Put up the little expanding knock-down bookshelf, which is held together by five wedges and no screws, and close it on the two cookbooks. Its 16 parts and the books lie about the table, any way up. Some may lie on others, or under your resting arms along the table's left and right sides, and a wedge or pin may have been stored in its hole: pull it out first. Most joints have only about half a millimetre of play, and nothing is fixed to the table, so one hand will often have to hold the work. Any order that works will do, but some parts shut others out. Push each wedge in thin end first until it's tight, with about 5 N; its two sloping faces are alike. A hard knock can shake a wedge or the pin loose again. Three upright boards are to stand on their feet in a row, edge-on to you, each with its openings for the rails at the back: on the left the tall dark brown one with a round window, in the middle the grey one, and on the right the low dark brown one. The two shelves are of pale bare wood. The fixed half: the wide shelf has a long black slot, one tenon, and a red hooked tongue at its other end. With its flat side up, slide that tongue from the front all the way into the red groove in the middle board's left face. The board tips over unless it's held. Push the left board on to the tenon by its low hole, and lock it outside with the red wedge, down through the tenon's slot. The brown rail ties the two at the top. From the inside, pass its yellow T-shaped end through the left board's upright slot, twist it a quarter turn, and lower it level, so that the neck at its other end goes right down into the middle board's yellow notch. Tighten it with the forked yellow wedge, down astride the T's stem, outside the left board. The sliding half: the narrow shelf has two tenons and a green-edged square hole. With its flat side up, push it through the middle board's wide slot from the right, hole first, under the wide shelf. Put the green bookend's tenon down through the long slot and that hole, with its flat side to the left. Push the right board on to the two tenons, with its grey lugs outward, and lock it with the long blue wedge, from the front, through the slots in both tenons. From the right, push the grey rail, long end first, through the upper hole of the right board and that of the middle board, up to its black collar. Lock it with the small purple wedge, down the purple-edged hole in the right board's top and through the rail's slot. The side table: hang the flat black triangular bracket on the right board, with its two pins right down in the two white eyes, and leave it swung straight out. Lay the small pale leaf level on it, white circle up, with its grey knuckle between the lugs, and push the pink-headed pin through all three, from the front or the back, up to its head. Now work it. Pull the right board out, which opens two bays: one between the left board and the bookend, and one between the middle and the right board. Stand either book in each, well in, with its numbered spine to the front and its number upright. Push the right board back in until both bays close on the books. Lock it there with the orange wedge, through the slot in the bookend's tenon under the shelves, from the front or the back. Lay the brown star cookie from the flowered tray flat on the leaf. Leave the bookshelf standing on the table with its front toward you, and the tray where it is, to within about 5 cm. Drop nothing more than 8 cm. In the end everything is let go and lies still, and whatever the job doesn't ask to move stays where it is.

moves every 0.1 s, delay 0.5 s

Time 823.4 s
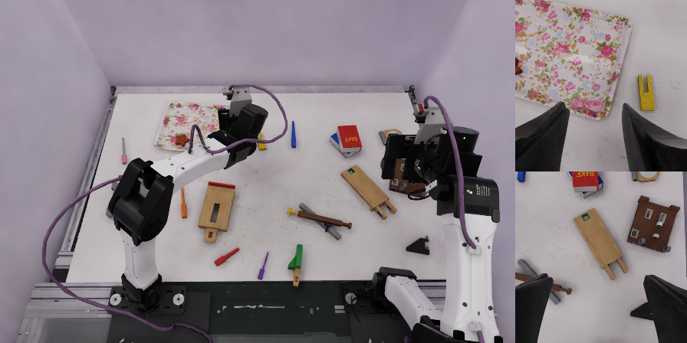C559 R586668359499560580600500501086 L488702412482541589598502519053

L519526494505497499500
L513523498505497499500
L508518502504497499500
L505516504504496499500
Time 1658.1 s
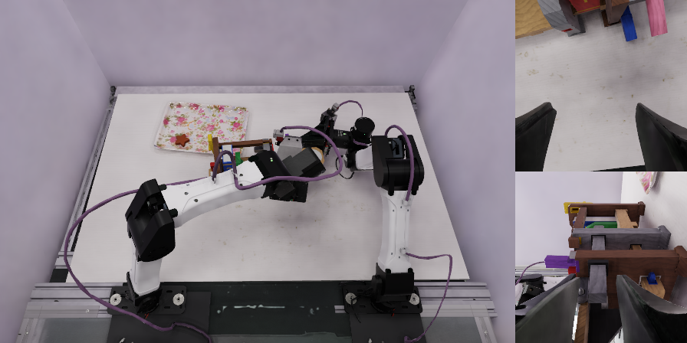C559 R532714407401500516500600498034 L517703360506579561599500490078

L487513515507492503500
L488511512507493503500
L489510510506494503500
L489510510506494503500
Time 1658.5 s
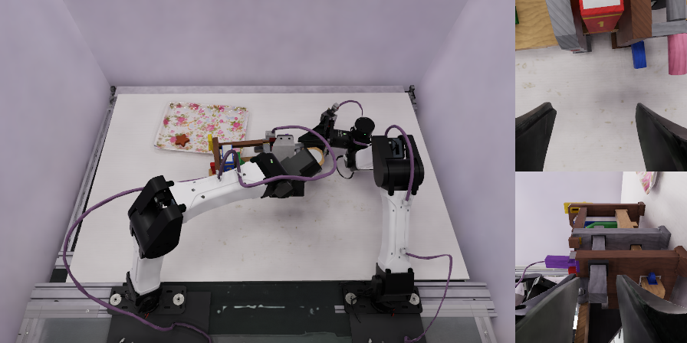C559 R532714407401500516500600498034 L515709366501576565600498501078

L488511510506493503500
L486513511506493504500
L487512509506494504500
L489509508506495504500
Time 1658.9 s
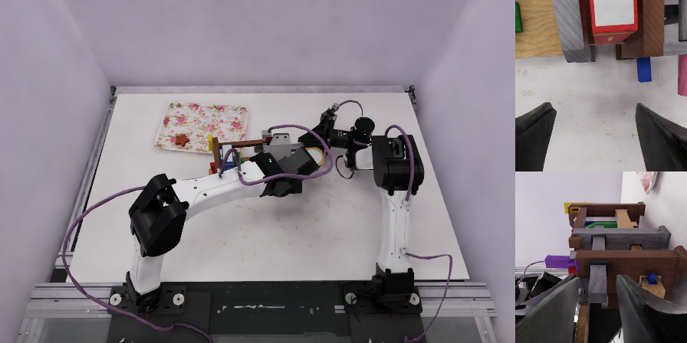C559 R532714407401500516500600498034 L514711369499575566600497505078

L490507506506495504500
L491505505505496504500
L491506504505496504500
L491505504505496504500
